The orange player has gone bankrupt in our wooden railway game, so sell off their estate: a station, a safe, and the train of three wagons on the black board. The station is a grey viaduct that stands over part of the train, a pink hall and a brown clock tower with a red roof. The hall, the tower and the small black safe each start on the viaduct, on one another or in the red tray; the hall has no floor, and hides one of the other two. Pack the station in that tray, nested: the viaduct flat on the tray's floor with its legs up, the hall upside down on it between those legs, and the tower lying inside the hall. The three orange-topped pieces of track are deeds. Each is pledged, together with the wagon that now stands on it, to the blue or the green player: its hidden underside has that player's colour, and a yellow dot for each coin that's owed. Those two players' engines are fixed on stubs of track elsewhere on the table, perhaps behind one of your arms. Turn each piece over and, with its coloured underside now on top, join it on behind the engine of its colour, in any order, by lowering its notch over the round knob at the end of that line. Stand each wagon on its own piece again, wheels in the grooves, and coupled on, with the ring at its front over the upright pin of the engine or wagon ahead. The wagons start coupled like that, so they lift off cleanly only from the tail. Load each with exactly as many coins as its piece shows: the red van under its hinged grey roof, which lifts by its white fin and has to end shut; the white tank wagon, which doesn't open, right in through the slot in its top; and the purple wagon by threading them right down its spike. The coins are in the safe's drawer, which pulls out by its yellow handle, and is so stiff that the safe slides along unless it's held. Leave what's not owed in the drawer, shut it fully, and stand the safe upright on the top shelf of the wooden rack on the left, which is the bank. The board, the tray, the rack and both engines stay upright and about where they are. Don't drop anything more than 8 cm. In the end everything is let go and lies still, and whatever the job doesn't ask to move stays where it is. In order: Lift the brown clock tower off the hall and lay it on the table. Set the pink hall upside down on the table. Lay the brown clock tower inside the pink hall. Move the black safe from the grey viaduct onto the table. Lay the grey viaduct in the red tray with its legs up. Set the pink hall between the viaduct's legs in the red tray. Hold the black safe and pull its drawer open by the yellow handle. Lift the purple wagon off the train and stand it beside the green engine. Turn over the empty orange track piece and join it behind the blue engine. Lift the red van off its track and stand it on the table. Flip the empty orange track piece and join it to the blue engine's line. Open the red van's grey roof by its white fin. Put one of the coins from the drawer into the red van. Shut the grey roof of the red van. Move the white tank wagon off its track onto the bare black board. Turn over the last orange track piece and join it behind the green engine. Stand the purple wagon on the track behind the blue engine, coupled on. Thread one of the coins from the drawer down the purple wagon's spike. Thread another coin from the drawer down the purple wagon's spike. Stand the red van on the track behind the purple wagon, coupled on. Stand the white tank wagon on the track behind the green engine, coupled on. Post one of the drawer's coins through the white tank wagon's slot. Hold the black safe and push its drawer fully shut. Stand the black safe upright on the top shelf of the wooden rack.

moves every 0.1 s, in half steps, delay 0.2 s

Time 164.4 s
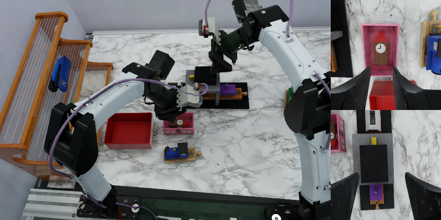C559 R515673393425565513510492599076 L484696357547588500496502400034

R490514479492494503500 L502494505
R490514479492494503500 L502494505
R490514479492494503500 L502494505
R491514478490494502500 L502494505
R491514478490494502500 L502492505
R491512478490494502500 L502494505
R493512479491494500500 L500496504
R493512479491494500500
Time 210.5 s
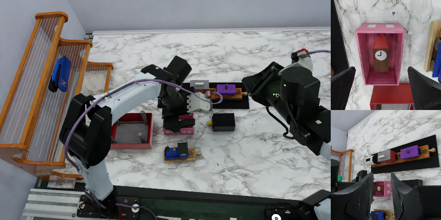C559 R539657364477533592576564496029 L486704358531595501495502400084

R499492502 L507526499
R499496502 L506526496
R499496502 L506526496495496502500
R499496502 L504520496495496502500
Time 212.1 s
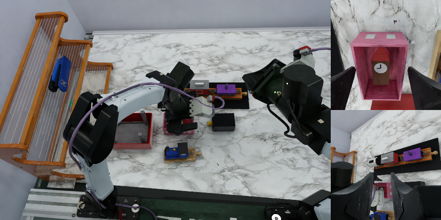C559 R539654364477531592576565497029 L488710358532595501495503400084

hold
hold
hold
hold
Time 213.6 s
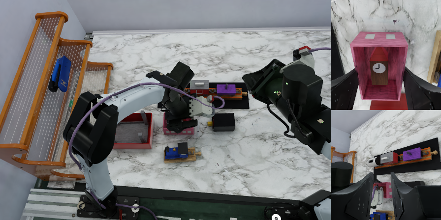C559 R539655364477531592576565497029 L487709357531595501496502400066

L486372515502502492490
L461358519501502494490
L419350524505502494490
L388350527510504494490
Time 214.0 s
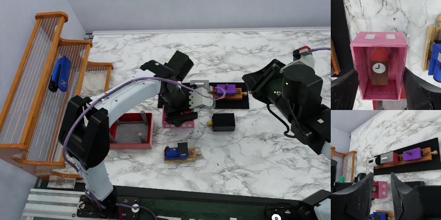C559 R539655364477531592576565497029 L487693360534594503497504400066

L360370512513506497490
L347384501514508498490
L339412486511512501490
L335432477507512504490
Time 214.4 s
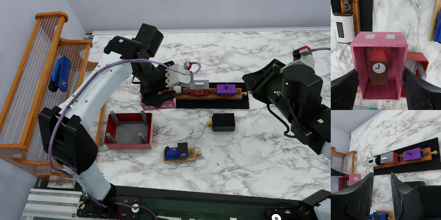C559 R539655364477531592576565497029 L468672366536592513502513401066

L351492463483514507490
L370546452461516512490
L427572463465518507490
L468584479476518504490
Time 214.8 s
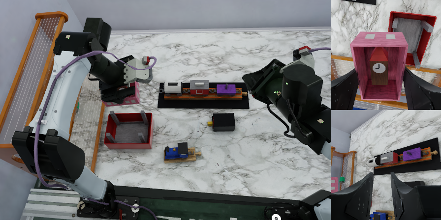C559 R539655364477531592576565497029 L441666363531594514504513401066

L494562490487516500490
L500534504496512498490
L504512513502508496490
L508514511498506495490
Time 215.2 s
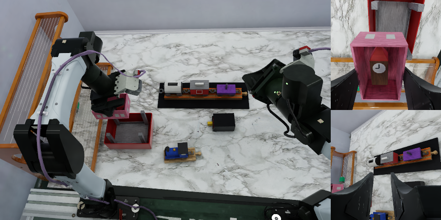C559 R539655364477531592576565497029 L437675359530595501499502400066

L508514506497504496490
L507514504496504496490
L507514504496504496490
L508512502496504496490
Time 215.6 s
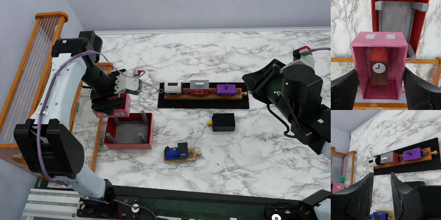C559 R539655364477531592576565497029 L437675360530595503499503400066

L508512502496504496490
L506512501494504495490
L507512499494504495490
L507512499494504495490
L507512499494504495490
L507512499494504495490
L507512499494504495490
L506512501495504497490
L504510500495504497490
L503508499
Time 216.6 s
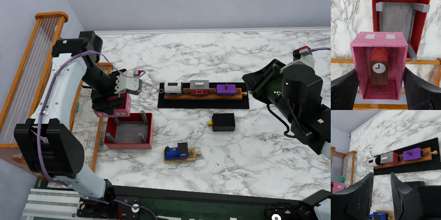C559 R539655364477531592576565497029 L437676360531595502498503400066

L503504499
L501502498
hold
hold
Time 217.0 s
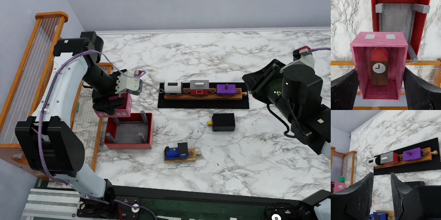C559 R539655364477531592576565497029 L438676361532595501496502400066

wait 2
L515504479
L526504462500498500490
L527502460
L526494462507496499490
L521490472510492498490
L519498471507492499490
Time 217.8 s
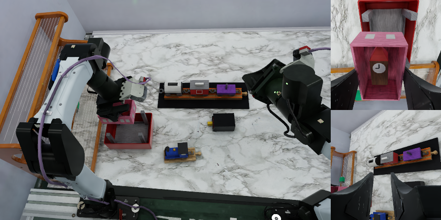C559 R539655364477531592576565497029 L441679355531595497494499400066

L518500478505492498490
L513504488505494498490
L508506497507494499490
L506508501507494499490
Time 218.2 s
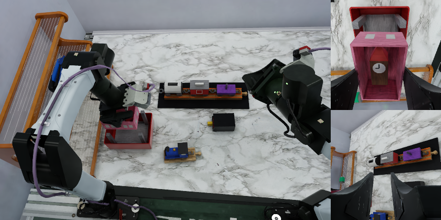C559 R539655364477531592576565497029 L443680350532595497495499400066

L506508501507494499490
L504504502507494499490
L503498504507496499490
L503492504510496498490
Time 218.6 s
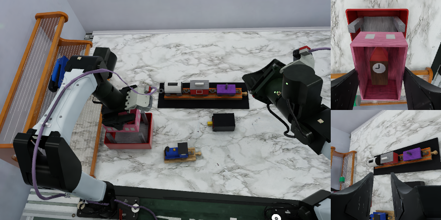C559 R539655364477531592576565497029 L444683350531595497496499400066

L503492504507496499490
L501494503507496499490
L501494503505496498490
L502494501
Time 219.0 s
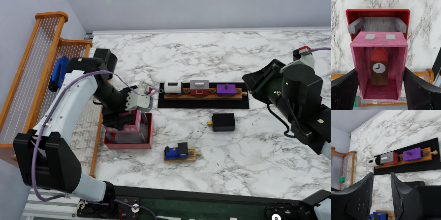C559 R539655364477531592576565497029 L444684350532595498496500400066

L502492501
L502492501
L502492501
L502492501
L502492501
L500492500
L500494500
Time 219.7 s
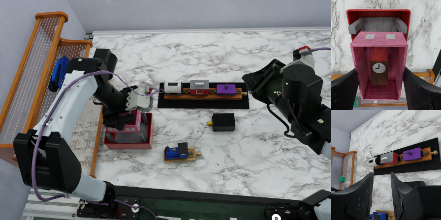C559 R539655364477531592576565497029 L444684350532595499496500400066

hold
hold
hold
hold
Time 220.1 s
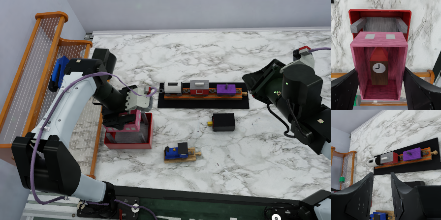C559 R539655364477531592576565497029 L444683350532595501497502400066

L502506501
L502514501
L501524503498500499490
L502530505497502501490
L503536508
L503550508
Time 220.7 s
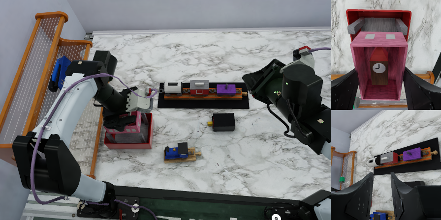C559 R539655364477531592576565497029 L444685350532595500498501400066

L503566508
L503584508
L504600511493502501490
L503610513490502502490
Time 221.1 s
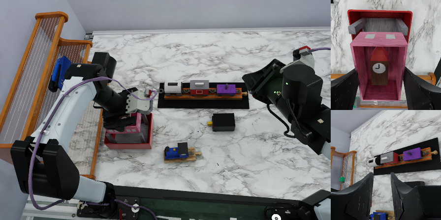C559 R539655364477531592576565497029 L444685350533594504498505400066

L502622510487502503490
L502634510487504503490
L501646507487504503460
L502656505485504504460
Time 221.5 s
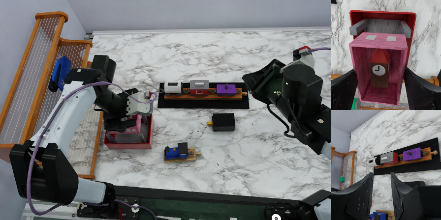C559 R539655364477531592576565497029 L444688351534594507499508400071

L503654504485504504460
L503652504485504504460
L503646504487504503490
L502642505489504504490
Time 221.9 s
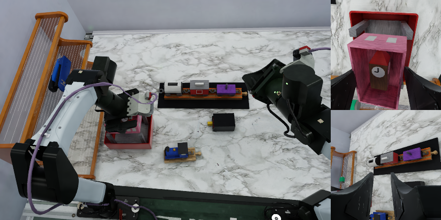C559 R539655364477531592576565497029 L445688351534594507499508400072

L504642504489506504490
L502640505489504504460
L502638505489504504460
L500638504489504504460
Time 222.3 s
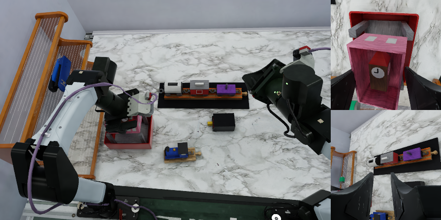C559 R539655364477531592576565497029 L445689351534594507499508400074

L503638504489504504490
L503638504489504504490
L503638504489506504490
L502638505489504504490
L502638505489504504490
L503638504489504504490
L503638504489504504490
L503638504489504504490
L502638505489504504490
L500500500500500500490
hold
L499512497
L498522495
L497516496
L500506500497500501490
L500502500
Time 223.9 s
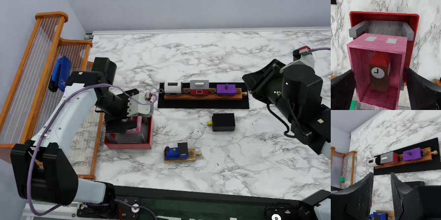C559 R539655364477531592576565497029 L445689351535593509499510400074

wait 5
L497486501493502501490
L497468501490502502490
L496456503490504502490
L497448501492504503460
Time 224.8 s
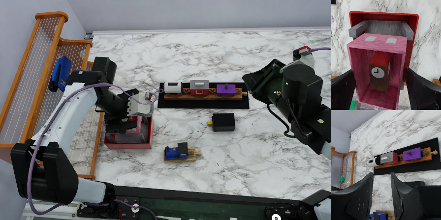C559 R539655364477531592576565497029 L445688351534594506499506400071

L496450496492504503460
L495456493492506503460
L495476493495504502460
L495494493
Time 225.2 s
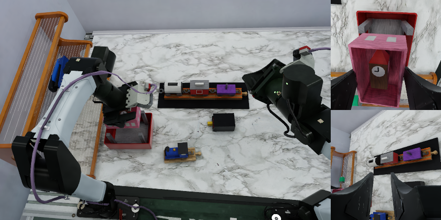C559 R539655364477531592576565497029 L445681353534594503499503400070

L496508496502506501490
L496512500504506500490
L496512498503506499490
L496508500504504500490
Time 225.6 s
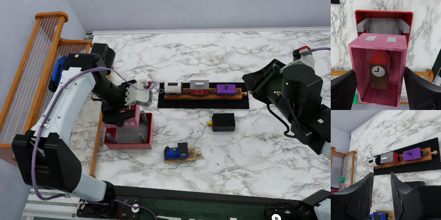C559 R539655364477531592576565497029 L445680352533594500499501400070

L498504504504504500490
L501504503
L499504502
L499504502
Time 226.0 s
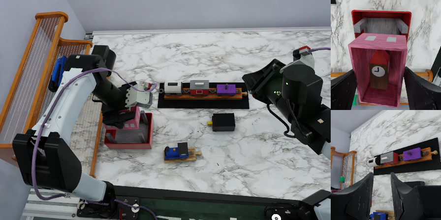C559 R539655364477531592576565497029 L445681351533594500498500400070

L496504503
L497504501
L497504501
L497504501
L496502503
L496502503
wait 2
L498502504514504498490
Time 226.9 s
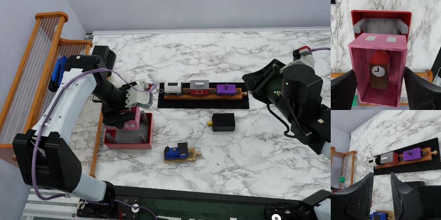C559 R539655364477531592576565497029 L445682351533594500498500400070

L497502505524504496490
L497502505531502496490
L499498511534498495490
L499500515527498496490
L500508518517498497490
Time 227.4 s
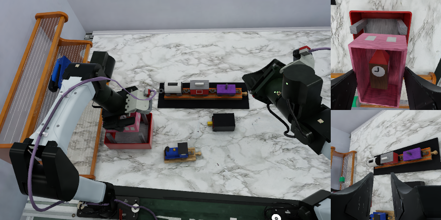C559 R539655364477531592576565497029 L444684349534594508497509400070

L499506520510498498490
L498502517507498499490
L498498513505498498490
L500500509
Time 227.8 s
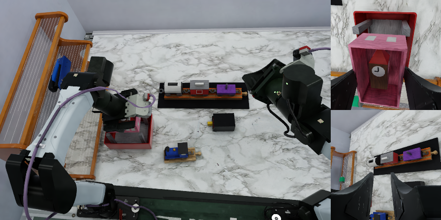C559 R539655364477531592576565497029 L444685350535593513497515401070

L499502506503498499490
L499502506
L499500506
L499498506
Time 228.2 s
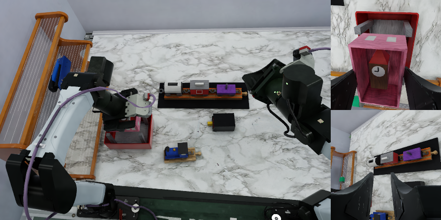C559 R539655364477531592576565497029 L445685351535593513497515401070

L499498506
L499498506
L499498506
L499498506
L499498506
L500500504
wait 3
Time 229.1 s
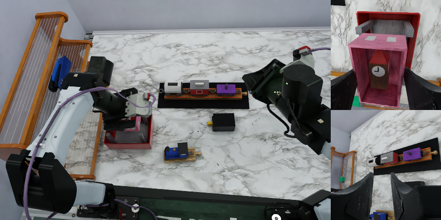C559 R539655364477531592576565497029 L445685351535592514497516401070

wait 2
L497508501
L496514503500496500490
L496512503
L500512504
